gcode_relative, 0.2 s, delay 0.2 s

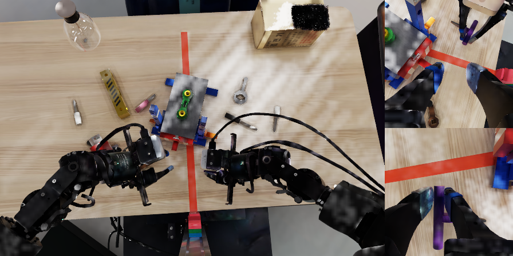R 198 -46 48, 2 61 -79, 98 -17 -10, 11. L 216 46 147, 13 -74 -67, -95 -28 12, 26. Camera 154 1 750, 22 -2 -98, -5 -100 1

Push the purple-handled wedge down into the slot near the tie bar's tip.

T1 G91 G1 X4.5 Y-1.8 Z8.7 A4.2 B3.2 C-5.7 S0.0
T2 G91 G1 X2.3 Y-5.5 Z-0.4 A0.6 B-7.2 C-2.9 S26.3
